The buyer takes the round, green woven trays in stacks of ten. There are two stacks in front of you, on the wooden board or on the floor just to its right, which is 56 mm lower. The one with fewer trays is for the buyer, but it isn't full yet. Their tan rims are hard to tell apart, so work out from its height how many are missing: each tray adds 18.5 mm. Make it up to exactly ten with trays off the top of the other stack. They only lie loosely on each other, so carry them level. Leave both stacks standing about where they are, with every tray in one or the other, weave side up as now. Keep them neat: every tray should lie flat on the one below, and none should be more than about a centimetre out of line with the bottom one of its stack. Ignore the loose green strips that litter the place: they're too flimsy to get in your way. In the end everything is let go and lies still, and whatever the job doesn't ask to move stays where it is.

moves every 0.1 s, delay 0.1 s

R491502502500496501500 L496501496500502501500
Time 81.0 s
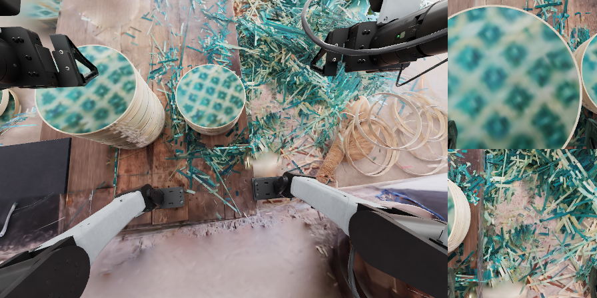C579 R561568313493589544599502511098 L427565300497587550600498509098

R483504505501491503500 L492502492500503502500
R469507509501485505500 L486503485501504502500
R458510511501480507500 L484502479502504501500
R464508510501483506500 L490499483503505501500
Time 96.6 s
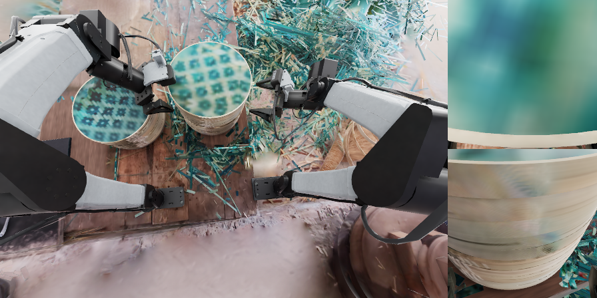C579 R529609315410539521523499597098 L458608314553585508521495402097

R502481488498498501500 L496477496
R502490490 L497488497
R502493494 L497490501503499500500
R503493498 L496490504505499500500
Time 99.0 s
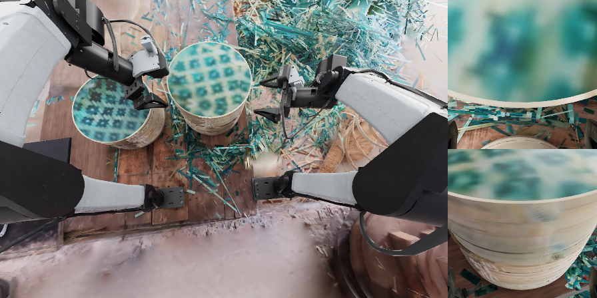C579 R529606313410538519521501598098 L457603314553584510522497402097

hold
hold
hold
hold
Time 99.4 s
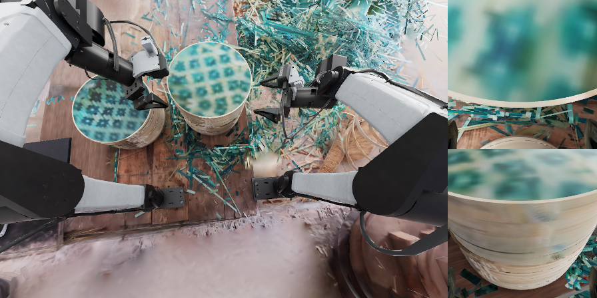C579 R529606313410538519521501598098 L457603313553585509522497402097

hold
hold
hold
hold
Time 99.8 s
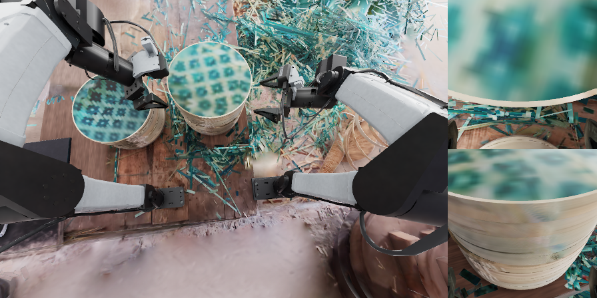C579 R529606313410538519521501598098 L457603313553585509522497402097

done
